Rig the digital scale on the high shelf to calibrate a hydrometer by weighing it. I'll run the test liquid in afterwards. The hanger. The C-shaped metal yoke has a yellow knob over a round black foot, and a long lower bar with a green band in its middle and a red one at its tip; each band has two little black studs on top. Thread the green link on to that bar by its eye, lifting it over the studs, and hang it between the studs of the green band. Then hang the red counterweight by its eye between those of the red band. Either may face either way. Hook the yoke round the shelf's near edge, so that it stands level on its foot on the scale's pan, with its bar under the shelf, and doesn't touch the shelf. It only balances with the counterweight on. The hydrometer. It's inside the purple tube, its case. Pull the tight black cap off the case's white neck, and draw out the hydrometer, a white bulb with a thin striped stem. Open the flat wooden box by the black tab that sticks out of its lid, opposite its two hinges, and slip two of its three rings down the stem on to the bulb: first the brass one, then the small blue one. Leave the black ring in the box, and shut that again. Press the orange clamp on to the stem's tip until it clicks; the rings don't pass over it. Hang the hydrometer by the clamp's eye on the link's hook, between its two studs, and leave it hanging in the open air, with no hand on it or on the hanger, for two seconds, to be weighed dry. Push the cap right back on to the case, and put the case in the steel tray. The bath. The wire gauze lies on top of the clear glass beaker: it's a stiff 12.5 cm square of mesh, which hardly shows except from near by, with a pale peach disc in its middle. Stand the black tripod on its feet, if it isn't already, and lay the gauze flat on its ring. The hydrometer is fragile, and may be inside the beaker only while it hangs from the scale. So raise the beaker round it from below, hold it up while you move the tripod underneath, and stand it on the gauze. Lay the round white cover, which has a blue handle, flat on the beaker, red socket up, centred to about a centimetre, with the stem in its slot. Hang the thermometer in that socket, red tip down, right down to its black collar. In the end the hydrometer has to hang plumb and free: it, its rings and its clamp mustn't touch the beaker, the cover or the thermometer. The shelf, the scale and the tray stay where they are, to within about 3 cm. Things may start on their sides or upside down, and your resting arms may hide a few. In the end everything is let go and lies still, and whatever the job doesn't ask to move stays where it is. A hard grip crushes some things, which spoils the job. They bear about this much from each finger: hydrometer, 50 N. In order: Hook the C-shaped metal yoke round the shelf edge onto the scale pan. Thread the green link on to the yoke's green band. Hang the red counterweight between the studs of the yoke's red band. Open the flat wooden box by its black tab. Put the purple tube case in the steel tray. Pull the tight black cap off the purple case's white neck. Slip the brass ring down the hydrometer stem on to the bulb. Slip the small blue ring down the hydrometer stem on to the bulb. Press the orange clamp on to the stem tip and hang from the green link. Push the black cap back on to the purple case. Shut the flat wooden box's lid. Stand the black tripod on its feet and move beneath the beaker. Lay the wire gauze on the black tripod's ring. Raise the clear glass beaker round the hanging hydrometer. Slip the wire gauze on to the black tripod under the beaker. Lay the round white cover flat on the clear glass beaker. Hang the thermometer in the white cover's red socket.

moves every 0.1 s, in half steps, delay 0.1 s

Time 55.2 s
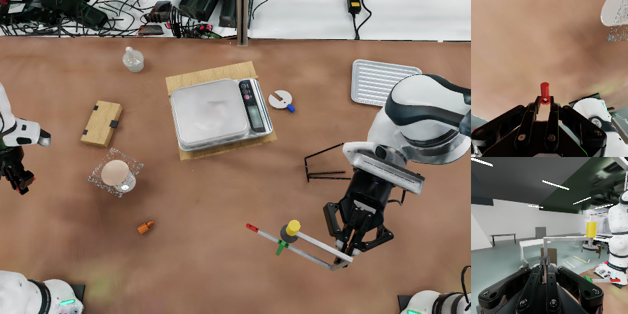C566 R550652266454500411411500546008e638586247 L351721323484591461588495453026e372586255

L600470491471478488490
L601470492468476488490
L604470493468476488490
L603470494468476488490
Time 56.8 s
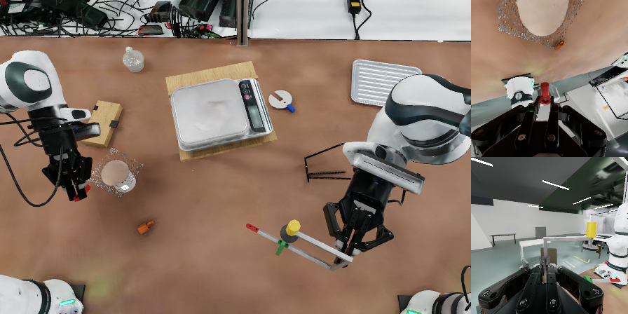C566 R550652266454500411411500546008e638586247 L406700310526553420594468509026e376590274

L607462493470478486490
L608460494467476486490
L607462496468476488490
L605462494468476488490
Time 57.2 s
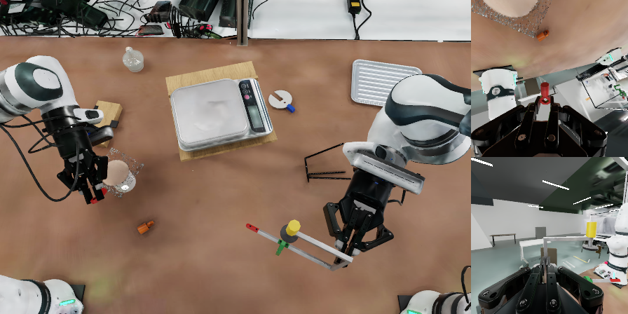C566 R550652266454500411411500546008e638586247 L419695307537540416591466524026e377591277

L607460496470476486490
L604460495470476486490
L604460493470476486490
L603462488469474485490
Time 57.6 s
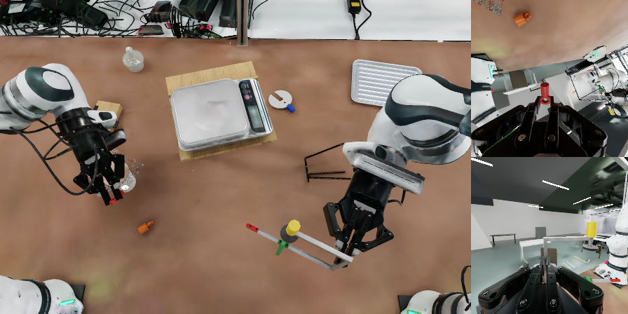C566 R550652266454500411411500546008e638586247 L433689306548527416586467539026e378592280

L602462487470474486490
L602462484468474488490
L603460486468474488490
L602460487468474488490
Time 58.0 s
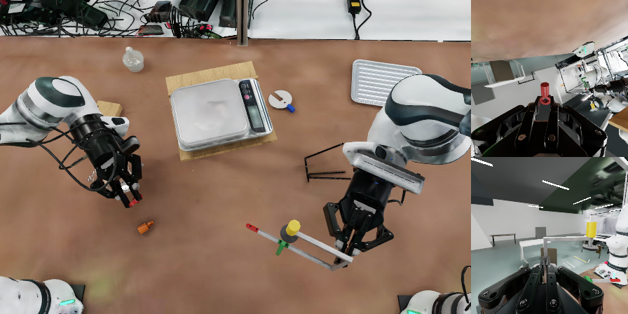C566 R550652266454500411411500546008e638586247 L447684303558512419580471553026e379592281

L600460488468474488490
L600460488468472488490
L597462491470472489490
L599464489470472489490
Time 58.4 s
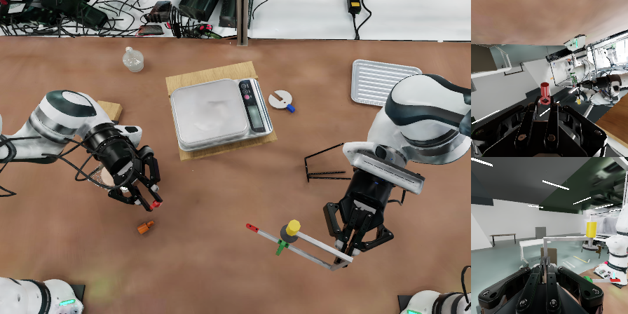C566 R550652266454500411411500546008e638586247 L460678300567498425572476565026e381592280

L600466491470472489490
L599468492471472491490
L599470492472472492490
L600470494472470492490
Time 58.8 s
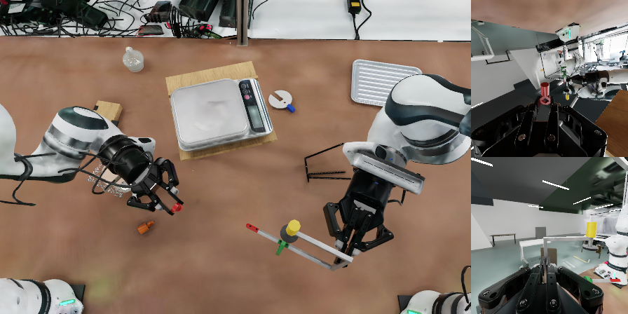C566 R550652266454500411411500546008e638586247 L474672297573483434564484575026e384592280

L597472494474470494490
L596474492475472495490
L594474490476474497490
L579480493480476498490
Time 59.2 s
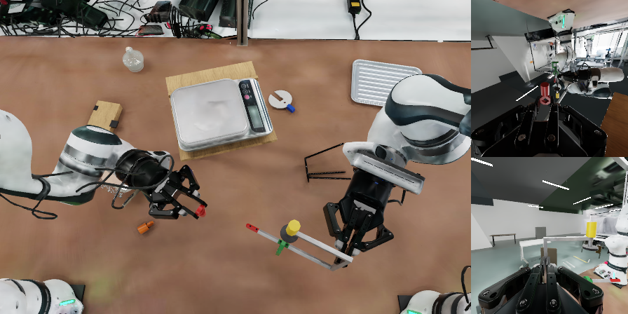C566 R550652266454500411411500546008e638586247 L486668295579472445555491583026e386592279

L570486493486480499490
L560492493490484501490
L551494498494486502490
L547498499497488503490
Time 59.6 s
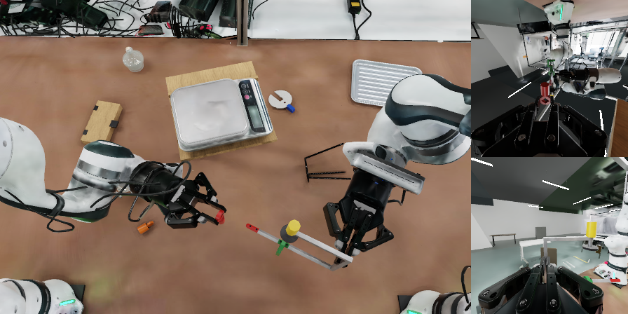C566 R550652266454500411411500546008e638586247 L496665291581466453550498587026e389592277

L541500502498490501490
L537500503498490501490
L534500506498492501490
L533502508500492500490
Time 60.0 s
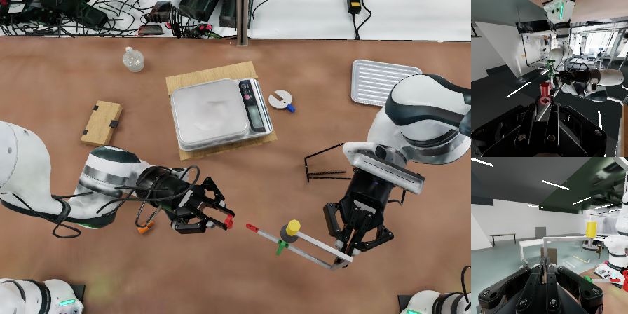C566 R550652266454500411411500546008e638586247 L501665289582465454549499587026e390592276

L533502508501492502490
L536502511500490500490
L536500511500490500490
L532500512500492500490
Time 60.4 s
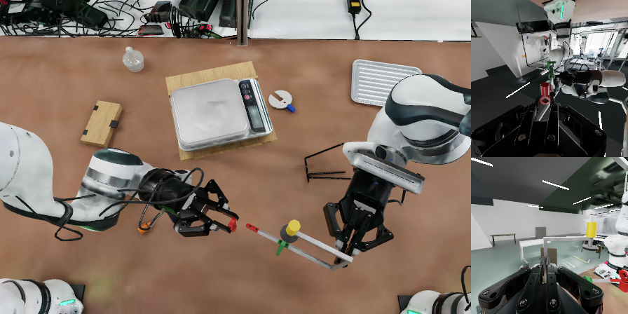C566 R550652266454500411411500546008e638586247 L503665287582466454549500587026e391592276

L529502515500492500490
L524502519500492500490
L523502520500490500490
L523504520500490500490
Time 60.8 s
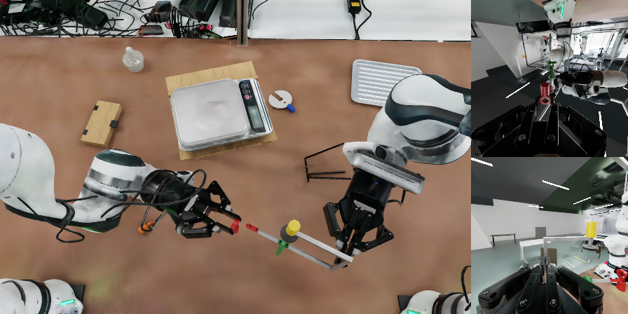C566 R550652266454500411411500546008e638586247 L504665287582466454549499587026e391592275

L521504519500490500490
L521504519500492500490
L521502519500492500490
L521502519500492500490
L521502519500492500490
L520502517500492500490
L520504517500492500490
L517502514500492500490
L516502513500494500490
L516502513500494500490
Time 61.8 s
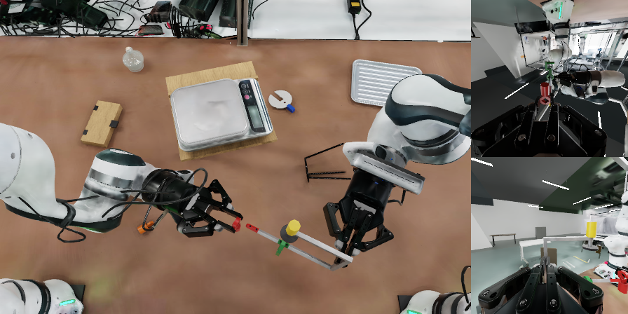C566 R550652266454500411411500546008e638586247 L505665288583466455548499588026e391592275

L515502511
L515502511
L515502511
L513502512
L513502512
L511502509
L509502508
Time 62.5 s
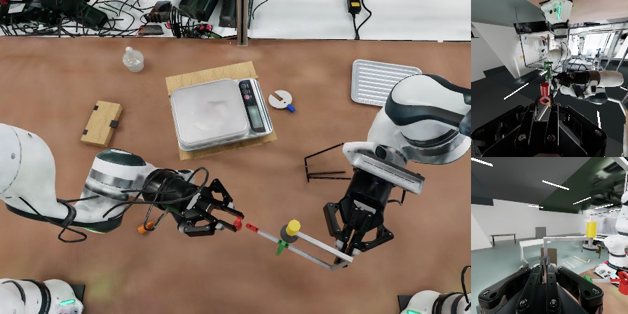C566 R550652266454500411411500546008e638586247 L506665288583466456547500588026e391592275

L509502508
L508502506
L505502503
L504502502
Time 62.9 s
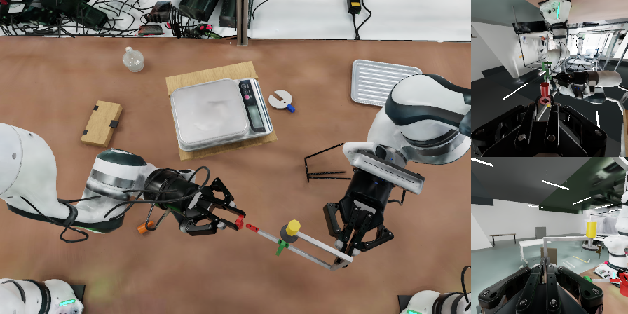C566 R550652266454500411411500546008e638586247 L506665289584466457546500589026e392592276

hold
hold
hold
hold
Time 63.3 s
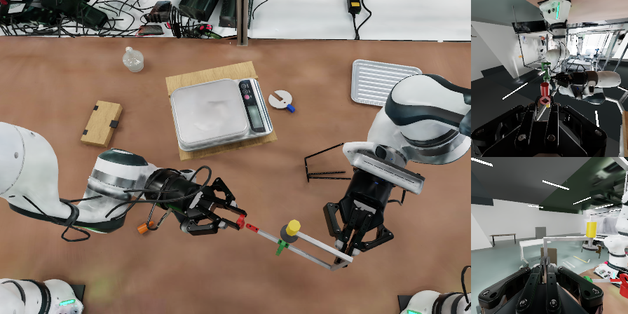C566 R550652266454500411411500546008e638586247 L507665289584466457546500589026e392592276

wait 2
L500500497
L506500495
L509500492
L513500491499500498490
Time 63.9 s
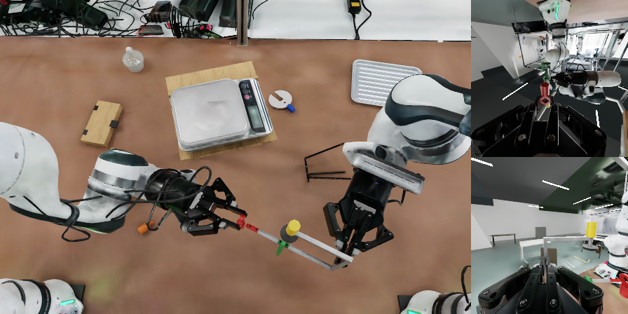C566 R550652266454500411411500546008e638586247 L507665289584466457545500589026e392592276

L515498490
L518500490
L519500492
L519500492499498498490
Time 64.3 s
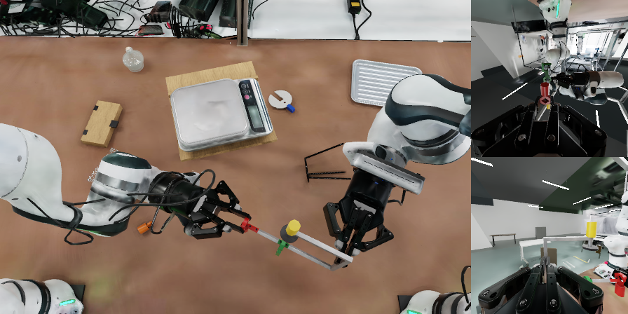C566 R550652266454500411411500546008e638586247 L510665287584466457545500589026e393592276

L519500494
L513500497
L512500495
L512500498
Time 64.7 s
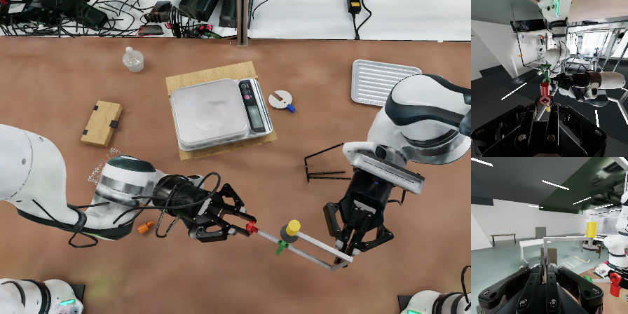C566 R550652266454500411411500546008e638586247 L512665286584465458545500589026e394593276

L510500497
L509500498
L507500499
hold
